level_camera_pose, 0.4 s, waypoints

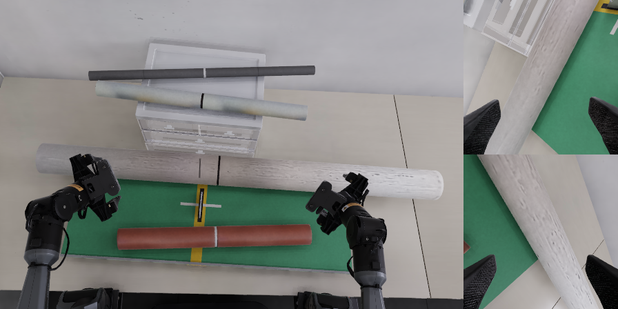R 319 898 278, 4 81 59, 49 -53 69, 99. L -262 891 304, 21 80 57, 43 44 -79, 99. Camera 1124, 5 92 39, 100 -6 0
R580724319504581559549447569099 L435723326521580557543544421099

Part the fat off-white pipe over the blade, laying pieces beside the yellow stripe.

R584732334498595532508468594099 L443730342544586527497532405099
